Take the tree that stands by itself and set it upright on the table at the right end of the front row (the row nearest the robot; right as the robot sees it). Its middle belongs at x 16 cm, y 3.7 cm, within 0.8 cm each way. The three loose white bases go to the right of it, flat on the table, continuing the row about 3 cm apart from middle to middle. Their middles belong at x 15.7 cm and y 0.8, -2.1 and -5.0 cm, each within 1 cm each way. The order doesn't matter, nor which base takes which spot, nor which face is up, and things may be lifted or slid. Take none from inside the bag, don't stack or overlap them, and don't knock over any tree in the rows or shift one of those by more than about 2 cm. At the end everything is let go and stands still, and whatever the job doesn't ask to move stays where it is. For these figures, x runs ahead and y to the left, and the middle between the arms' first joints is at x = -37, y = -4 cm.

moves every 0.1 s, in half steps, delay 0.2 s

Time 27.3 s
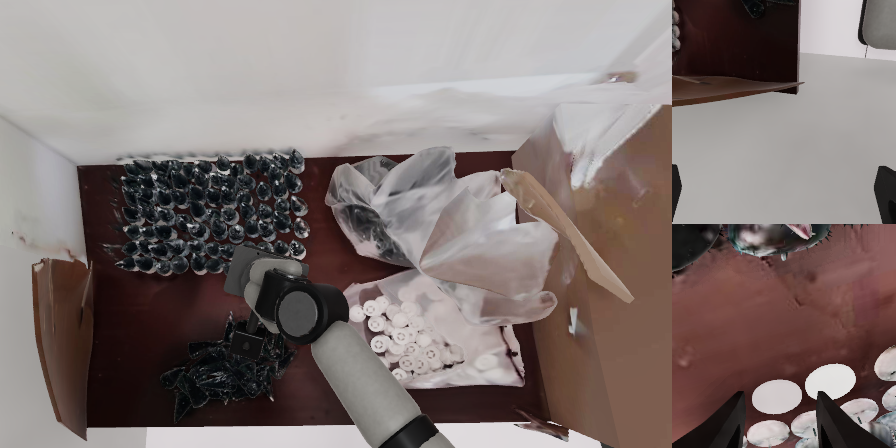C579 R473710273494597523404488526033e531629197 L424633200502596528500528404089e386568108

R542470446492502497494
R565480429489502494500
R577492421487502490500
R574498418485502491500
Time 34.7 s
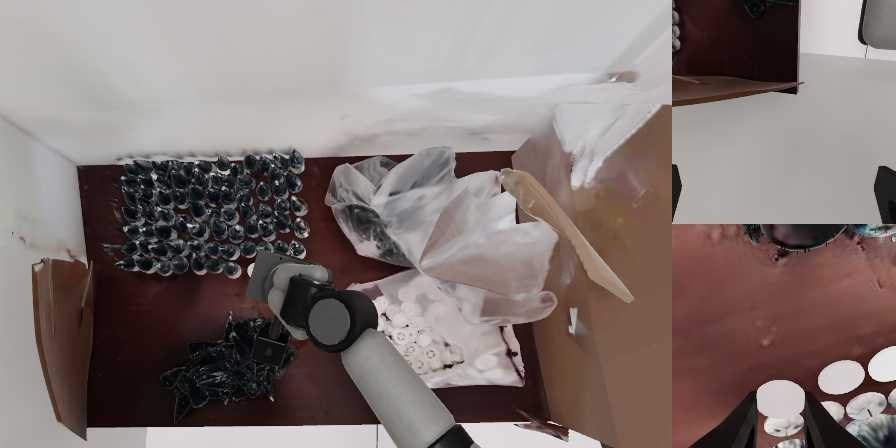C579 R481710272495597522404489527022e535630196 L424633200502596528500528404089e386568108

R495506503
R498506503
R499504502
hold
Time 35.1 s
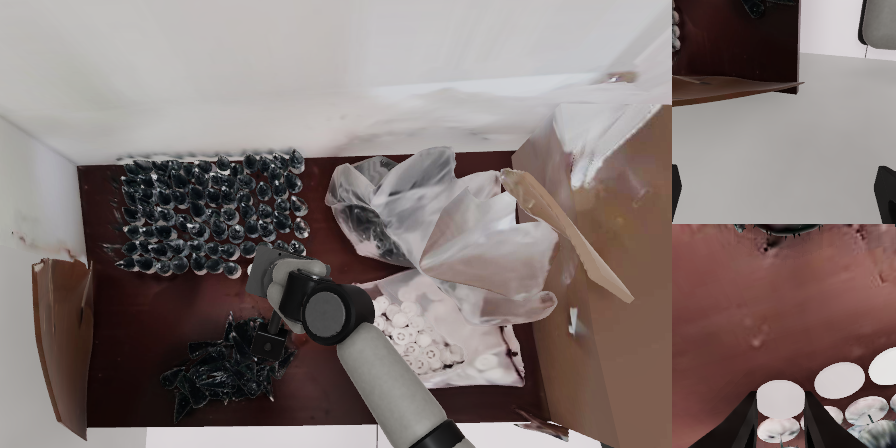C579 R480711273495597523404489527022e532630196 L424633200502596528500528404089e386568108

hold
hold
R500500500500500500514
R501498498
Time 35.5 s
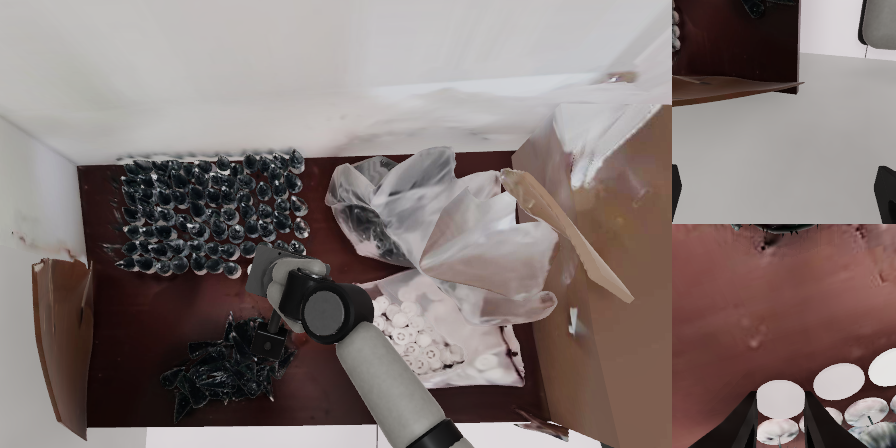C579 R480711273495597523404489527024e532630197 L424633200502596528500528404089e386568108

R503486492
R503476487500500500492
R494450478497496495491
R483432469496494489494
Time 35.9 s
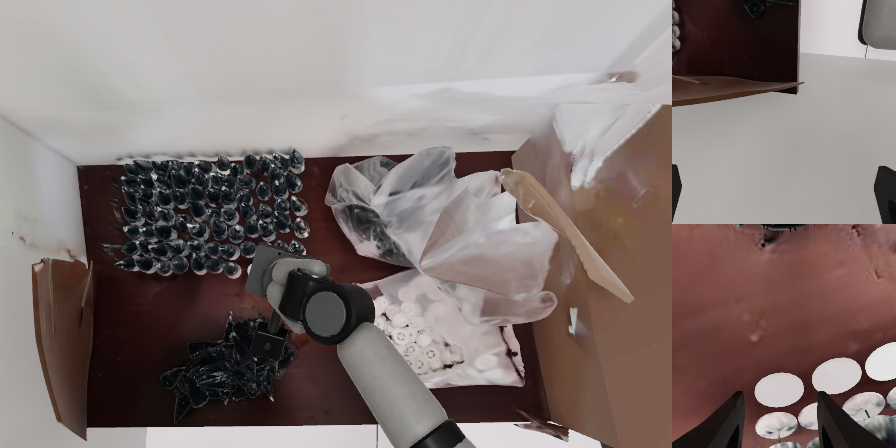C579 R480709272494597523404488526031e534629196 L424633200502596528500528404089e386568108

R471424475494490488500
R467430477494490488500
R475452480495492491500
R478470483497494495500
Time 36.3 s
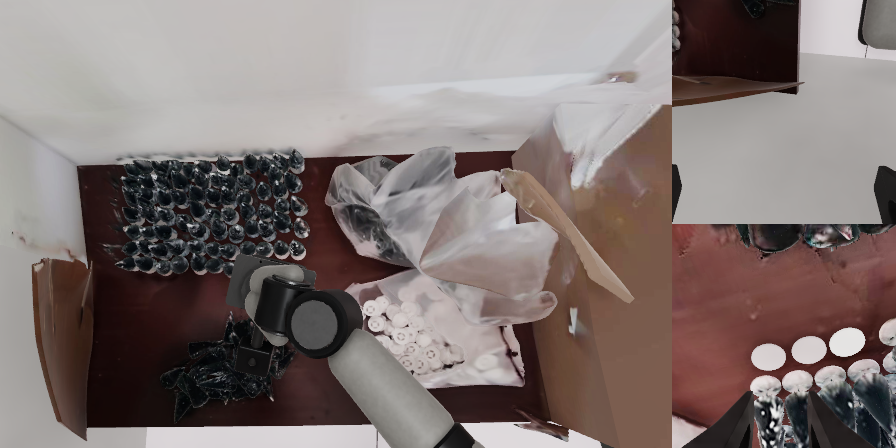C579 R477696268502598519402498522025e537625197 L424633200502596528500528404089e386568108

R490488490
R495496491
R493498492
R495498494
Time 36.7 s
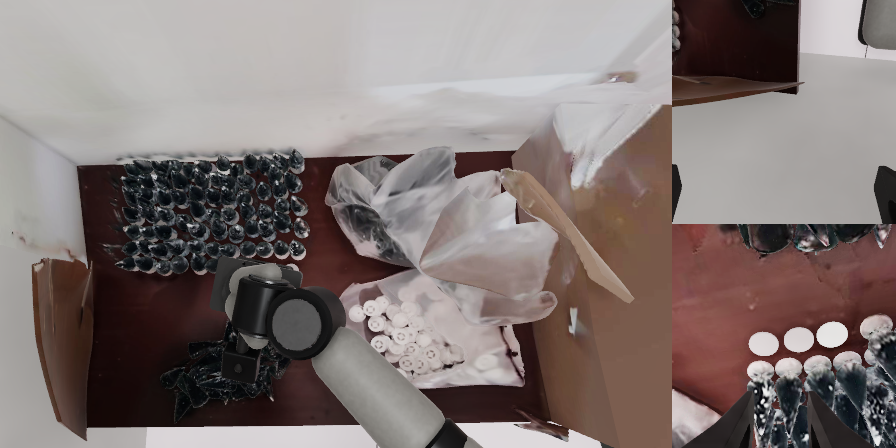C579 R475692266504598518402500520025e536622198 L424633200502596528500528404089e386568108

R497500495
R497500495
R497500495
R497498498
hold
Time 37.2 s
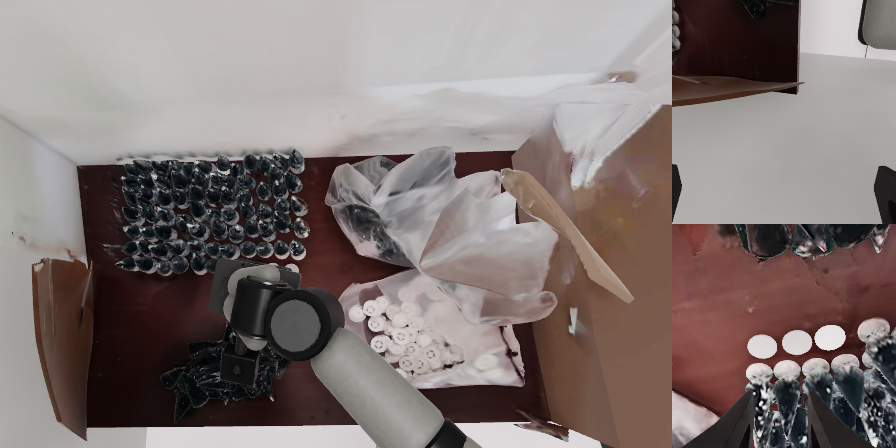C579 R474692266504598517402500519025e536622198 L424633200502596528500528404089e386568108

hold
hold
hold
hold
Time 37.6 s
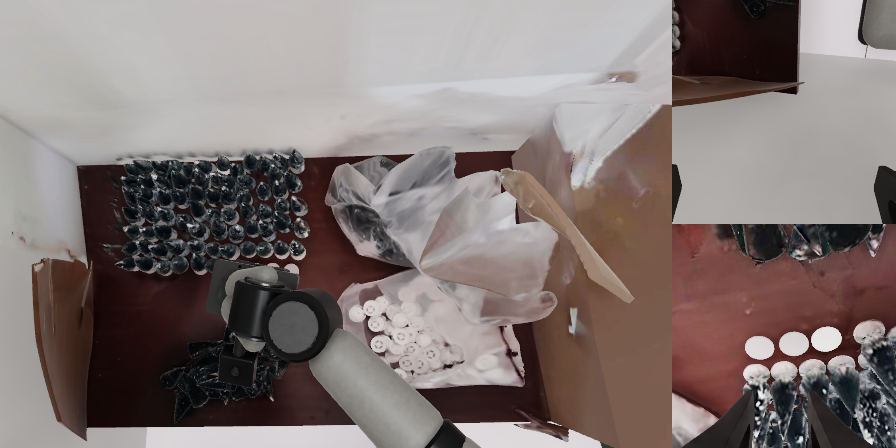C579 R474692265504598517402500519025e536622198 L424633200502596528500528404089e386568108

hold
hold
hold
hold
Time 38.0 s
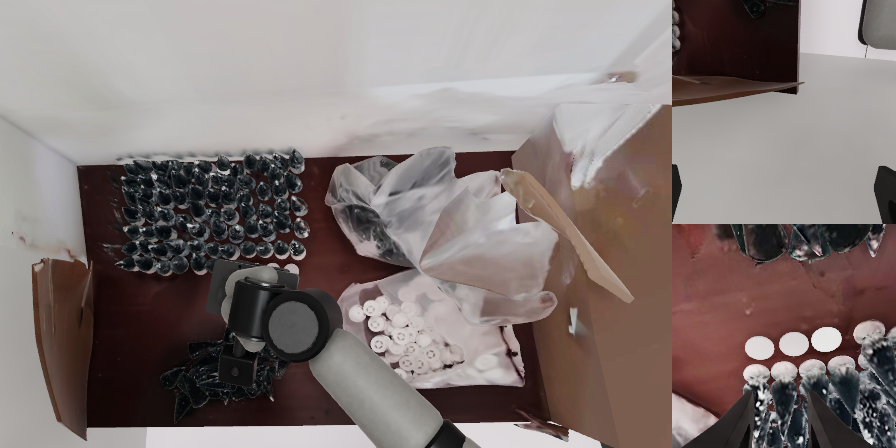C579 R474692265504598517402500519025e536622198 L424633200502596528500528404089e386568108

hold
hold
hold
hold
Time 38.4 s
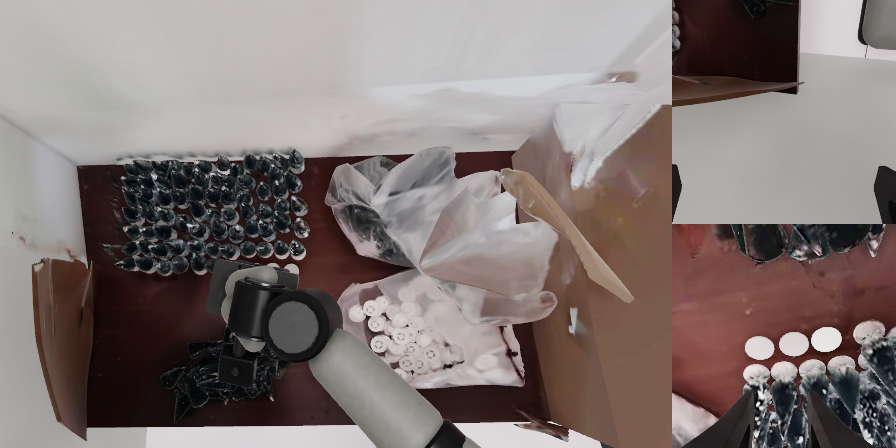C579 R474692265504598517402500519025e536622198 L424633200502596528500528404089e386568108

hold
hold
hold
hold
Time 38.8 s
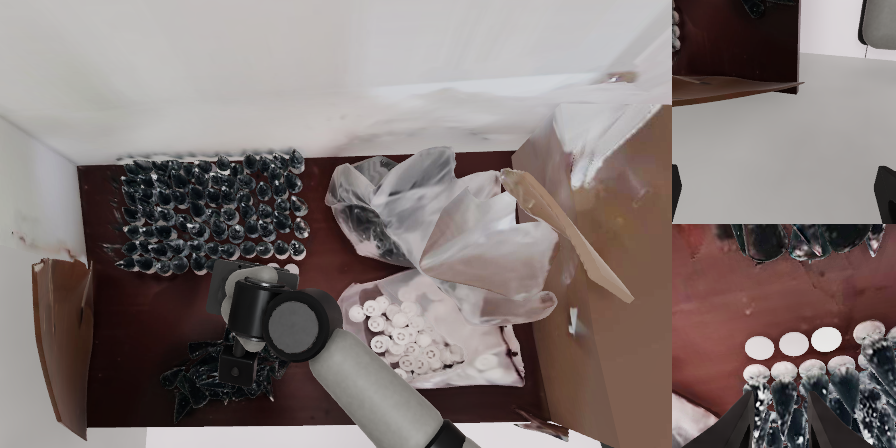C579 R474692265504598517402500519025e536622198 L424633200502596528500528404089e386568108

done
